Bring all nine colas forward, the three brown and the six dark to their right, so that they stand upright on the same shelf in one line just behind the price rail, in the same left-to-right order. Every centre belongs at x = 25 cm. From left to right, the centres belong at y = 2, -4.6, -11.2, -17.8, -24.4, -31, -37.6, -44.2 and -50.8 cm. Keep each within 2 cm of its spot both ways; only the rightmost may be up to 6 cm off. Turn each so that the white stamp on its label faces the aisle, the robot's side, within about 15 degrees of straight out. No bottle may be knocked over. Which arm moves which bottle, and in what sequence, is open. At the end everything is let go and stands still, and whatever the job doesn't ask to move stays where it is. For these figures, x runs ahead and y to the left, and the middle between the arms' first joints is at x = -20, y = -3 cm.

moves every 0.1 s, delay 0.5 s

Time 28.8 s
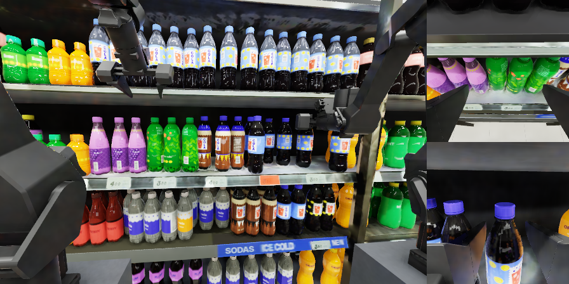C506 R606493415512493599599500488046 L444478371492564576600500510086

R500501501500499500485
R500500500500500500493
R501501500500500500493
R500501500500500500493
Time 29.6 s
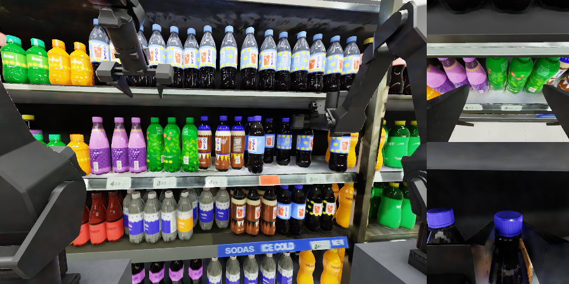C506 R606493425512493599599501488026 L444478371492564576600500510086

R513495493501516501490
R522496487501527501490
R528496484502534501490
R523496486502528501490
R516496490501519501490
R507500496500509501490
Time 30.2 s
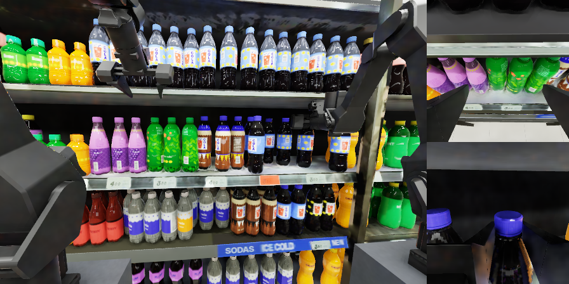C506 R608493424519493598598501481026 L444478371492564576600500510086

R502504499500503501490
R501502500
hold
hold
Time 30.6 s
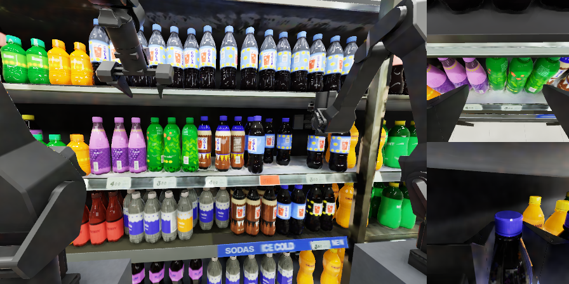C506 R617493419555493583584500445026 L444478371492564576600500510086

hold
R500500500500500500522
R500501499500500500522
R496501494500498500516
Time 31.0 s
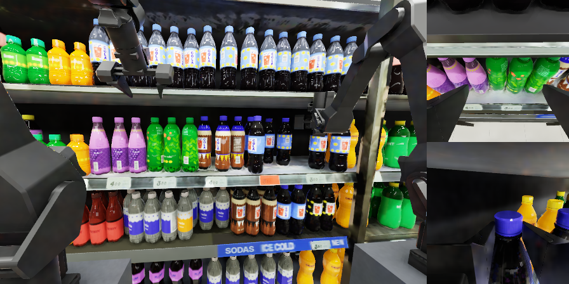C506 R618493418559493580581500441026 L444478371492564576600500510086

R492500488500496500500
R485500485500493500500
R480500484500491500500
R471500493502485498500
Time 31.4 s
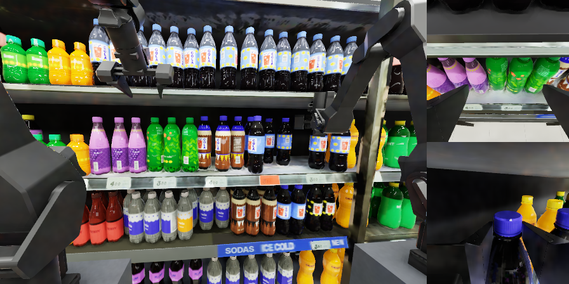C506 R618493418559493580580500441040 L444478371492564576600500510086

R465499501504480497500
R458497511507474496500
R455498518509471497500
R460499518506474498500
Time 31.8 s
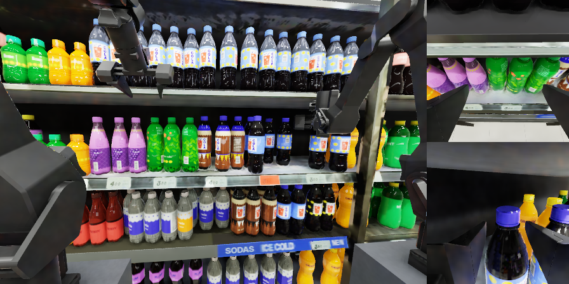C506 R614493414554493584584500446045 L444478371492564576600500510086

R467498516503478499500
R478499511501486499500
R485500508500490499500
R493500504500495500500
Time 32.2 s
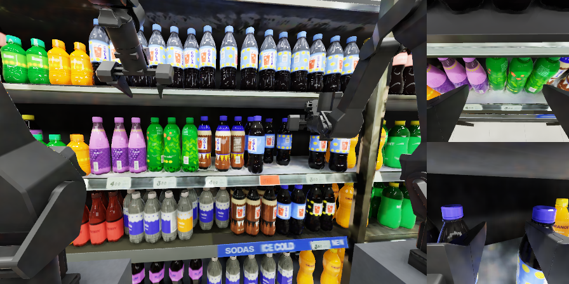C506 R600493415526486595596500473045 L444478371492564576600500510086

R497499501
hold
hold
hold
